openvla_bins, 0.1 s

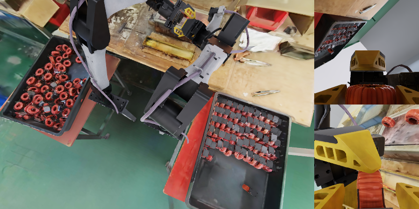R 132 -310 516, -47 -72 50, 70 3 71, 54. L 129 -320 517, 83 54 15, 53 -69 -49, 50. Camera 654, -1 -26 -96

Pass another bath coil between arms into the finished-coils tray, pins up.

128 128 128 127 127 128 38 128 128 128 128 128 128 20
